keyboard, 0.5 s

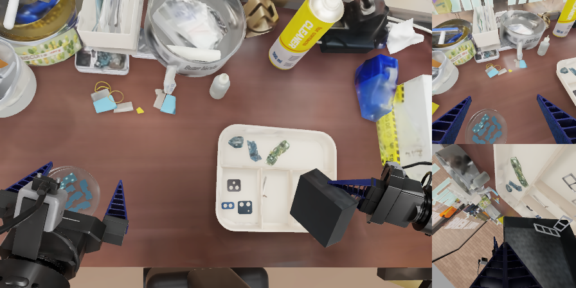R 353 576 9, -85 41 33, 4 68 -73, 2. L -95 516 18, 21 59 78, 97 -1 -25, 103. Camera 720, 20 97 14, 98 -20 0

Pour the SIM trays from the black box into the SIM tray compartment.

R> d26 f5 w6 k3 e5 j9 x2
